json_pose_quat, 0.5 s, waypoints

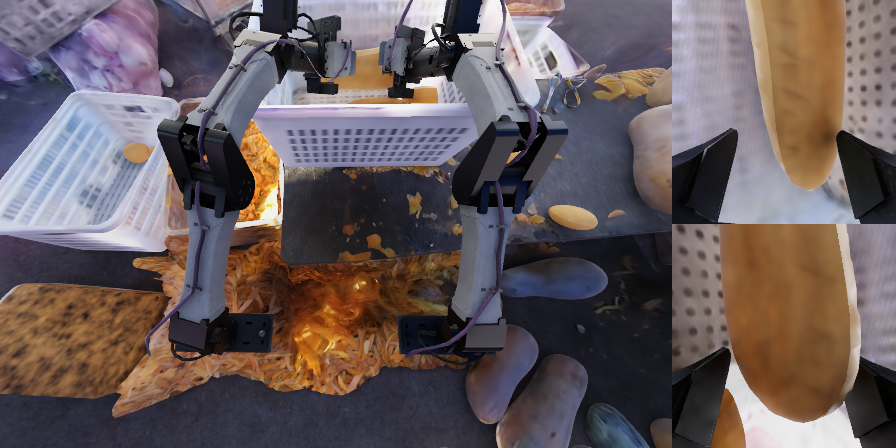R 668 -149 135, 55 67 -50, 67 0 74, 87. L 657 16 160, 53 -72 -45, -63 3 -78, 87. Camera 74 1 564, 32 0 -95, 1 -100 0
{"right": {"position": [0.668, -0.149, 0.135], "rotation": [0.034, 0.498, 0.708, 0.500], "gripper": 0.087}, "left": {"position": [0.657, 0.016, 0.160], "rotation": [0.032, -0.460, 0.717, -0.523], "gripper": 0.087}}

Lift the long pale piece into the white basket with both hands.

{"right": {"position": [0.651, -0.141, 0.121], "rotation": [-0.022, 0.510, 0.705, 0.493]}, "left": {"position": [0.657, 0.026, 0.156], "rotation": [0.042, -0.461, 0.717, -0.522]}}
